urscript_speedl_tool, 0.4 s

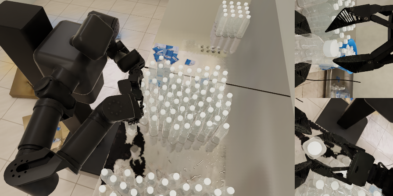R -81 819 432, -11 93 36, 96 0 27, 57. L -86 876 435, -15 34 -93, -99 0 16, 50. Camera 1148, 0 84 55, 100 0 0

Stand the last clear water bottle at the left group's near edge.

speedl(in_tool([0.000, 0.000, 0.000, 0.00, 0.00, 0.00]), a=5) # right
rq_move(99) # right
speedl(in_tool([-0.082, 0.063, -0.099, 0.00, 0.00, 0.00]), a=5) # left
rq_move(233) # left
